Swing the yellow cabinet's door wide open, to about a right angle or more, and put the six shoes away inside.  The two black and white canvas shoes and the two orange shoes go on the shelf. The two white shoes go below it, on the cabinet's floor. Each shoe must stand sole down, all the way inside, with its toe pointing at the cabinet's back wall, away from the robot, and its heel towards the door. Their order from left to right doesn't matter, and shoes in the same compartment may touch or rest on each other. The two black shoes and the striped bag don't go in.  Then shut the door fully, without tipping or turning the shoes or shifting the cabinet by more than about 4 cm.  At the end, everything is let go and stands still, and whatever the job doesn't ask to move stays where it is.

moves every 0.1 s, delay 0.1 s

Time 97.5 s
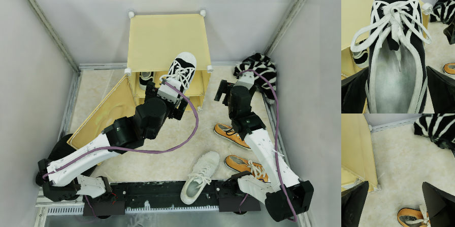C562 R566680373517533593597510479086 L503645350539513591591512460081

R529466491 L503497480506494494490
R527467491499500500500 L506500482505494492490
R528468491498499499500 L506505488504492491490
R535463492 L511516487503491492490
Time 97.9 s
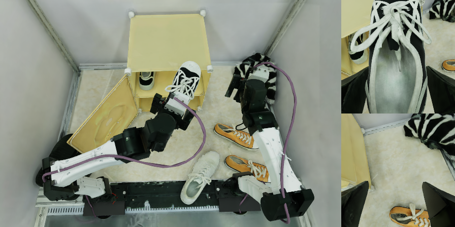C562 R576673372520536591596510475086 L507651343537511592591515461081

R530467494500500499500 L510513489502493492490
R526473497499499497500 L513518490501493492490
R525477499498497495500 L513523493500492491490
R532473501499498494500 L513528492500490491490
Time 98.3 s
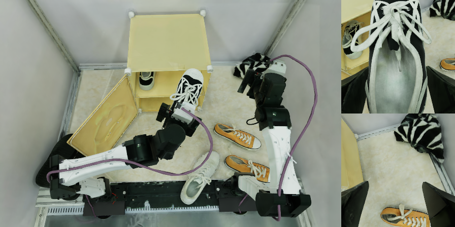C562 R587664371522537590596509473086 L512659340533511594593515465081

R528475499501499495500 L510521493500492491490
R519477498502498495500 L510524494500491491490
R512480498502497496500 L508524495501490490490
R514480499502497496500 L508528495501489489490
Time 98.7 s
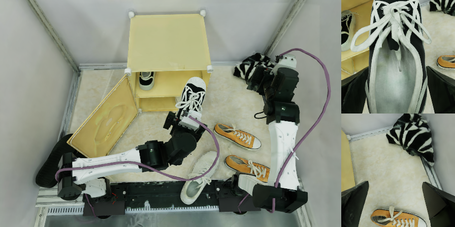C562 R594661372523538589596505473086 L517669338529512595594512469081

R513480499503499496500 L505524495501491491490
R509483498503499497500 L504523496501491491490
R503484498503499498500 L501517497501491491490
R503484498503500498500 L500514498502490490490
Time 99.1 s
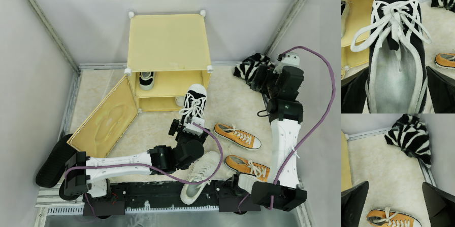C562 R597660372522538590597503475086 L521680337525513596596509474081

R504484498503500499500 L499515497502491492490
R504484498503501499500 L498514497502492493490
R504485497503501499500 L497509497502493494490
R504485497503501499500 L496505497502493494490
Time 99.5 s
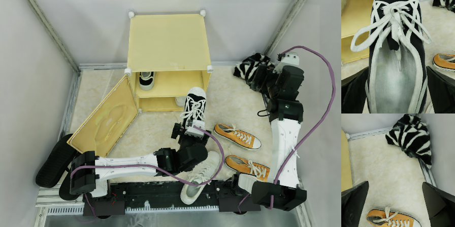C562 R597660372522538590597502476086 L522686337522512597597505478081

R504485497503501499500 L495503497502493494490
R504485497503501499500 L495504497502493495490
R504484497503501499500 L495505497502494496490
R504484497504501499500 L495506497502494497490
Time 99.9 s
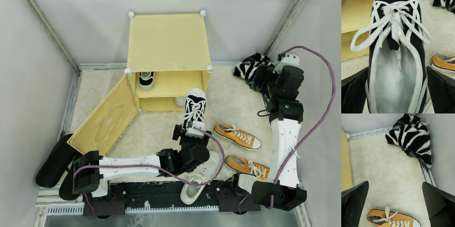C562 R597660372522539590597502476086 L523688337520512597598502480081

R504484497504501499500 L494504497502494497490
R504484498504501499500 L493501496503494497490
R504484498504501499500 L492499496503495498490
R504484498504501499500 L491497497503495498490
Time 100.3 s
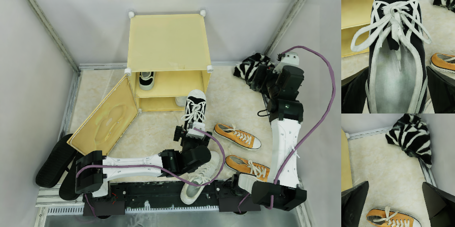C562 R597660372521539590597502476086 L524690337519513597598501481081

R504484497504501498500 L491497497503495498490
R504484498504501498500 L491497498503495498490
R504485498503501499500 L491497498503495498490
R504486498503501499500 L490497498503495499490
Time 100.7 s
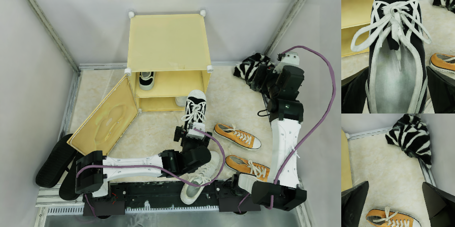C562 R597659372522538590597502476086 L524690337519513597598500481081

R504486498503501499500 L490497498503495499490
R504489498 L490497498503495499490
R503490498 L490497498503495499490
R503490498 L490497498503495499490
R503490498 L490497498503495499490
R503490498 L490497498503495499490
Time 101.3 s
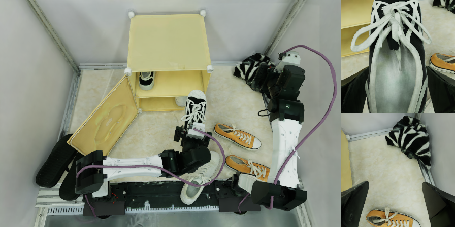C562 R597658372522538590597502476086 L524691337519512597598500481081

R503490498 L491496498503496499490
R503491498 L494494498502497498490
R502495498 L496493499501498498490
R501499499 L497493500
